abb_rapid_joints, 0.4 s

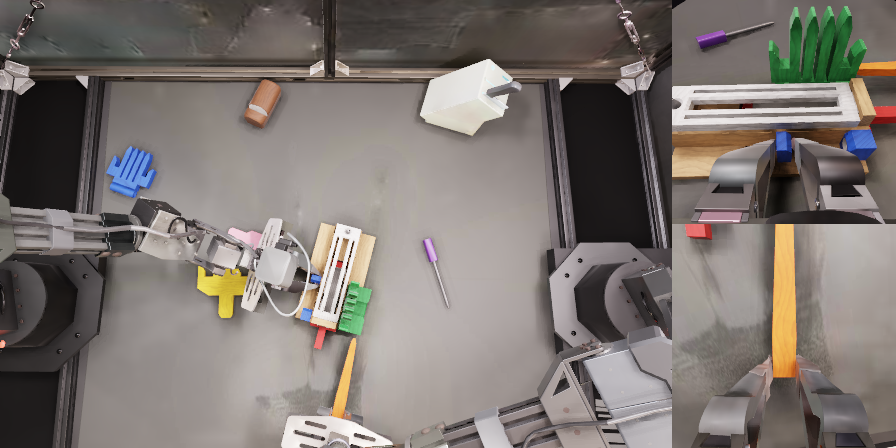R joints 23 38 -14 -1 68 -51, -177 -15 31, 1 -2 -100, -23 -97 1, 17. L joints 16 21 45 49 -37 -21, 41 25 26, -23 -80 -56, -96 28 -1, 12. Camera -3 0 769, 18 -2 -98, 0 -100 2
T_ROB_R: MoveAbsJ [22.9,38.4,-13.6,-1.3,68.3,-51.4], vmax, fine, tool0;
T_ROB_R: g_MoveTo 17.4;
T_ROB_L: MoveAbsJ [16.5,21.0,45.2,49.2,-37.5,-20.8], vmax, fine, tool0;
T_ROB_L: g_MoveTo 12.0;

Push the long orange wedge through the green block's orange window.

T_ROB_R: MoveAbsJ [22.5,39.2,-13.9,-0.9,66.2,-53.4], vmax, fine, tool0;
T_ROB_R: g_MoveTo 0.0;
T_ROB_L: g_MoveTo 0.0;
